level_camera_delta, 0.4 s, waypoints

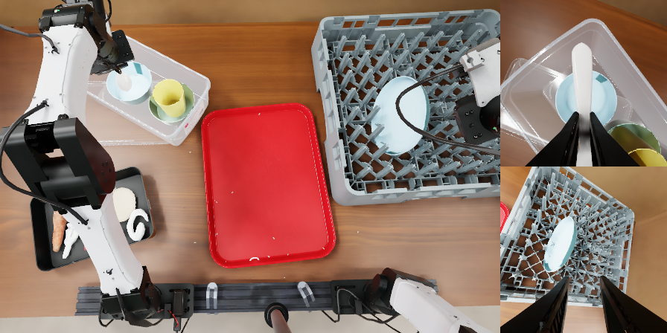R 370 468 261, 17 77 62, 87 -42 28, 35. L -318 643 465, -17 91 37, 92 1 40, 14. Camera 789, 0 95 30, 100 0 0

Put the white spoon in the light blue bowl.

R500500500500501500501 L493544511500505497486
